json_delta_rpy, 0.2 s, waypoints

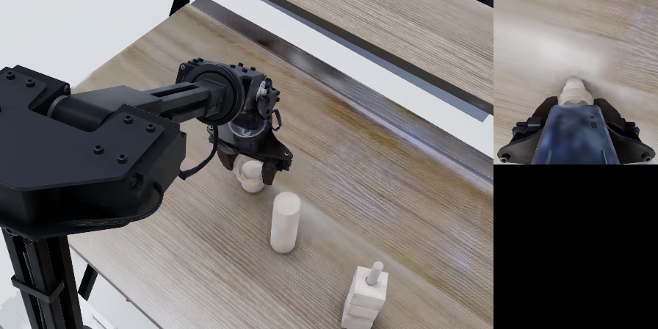R 313 79 59, 14 4 -99, 25 -97 0, 40. Camera 15 -153 602, 45 36 -82, 63 -78 0

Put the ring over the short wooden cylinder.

{"arm": {"position": {"x": 5.5, "y": 5.1, "z": -9.0}, "rotation": {"roll": 1.0, "pitch": -0.5, "yaw": -2.1}, "grip": 0.00}}
